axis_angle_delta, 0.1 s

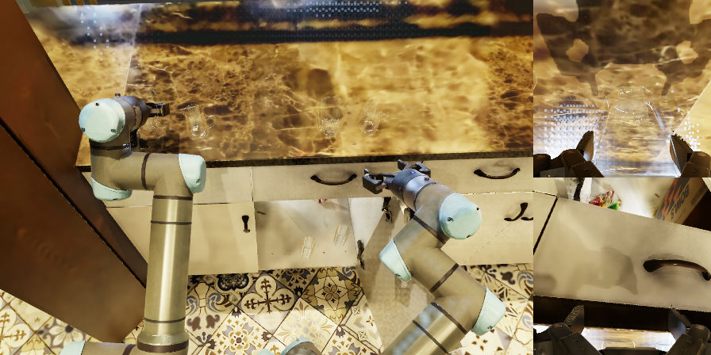R 505 -308 -5, 77 18 -62, -23 97 0, 87. L 669 284 65, 72 1 -70, -1 100 0, 78. Camera -41 -1 860, 52 -2 -85, -4 -100 -1

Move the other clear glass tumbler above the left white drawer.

right position: -0.1 0.0 -0.2; rotation: 0.05 0.76 -0.65 0.7; gripper: 8.7
left position: 0.0 0.0 0.4; rotation: 0.12 -0.96 0.27 0.2; gripper: 3.8
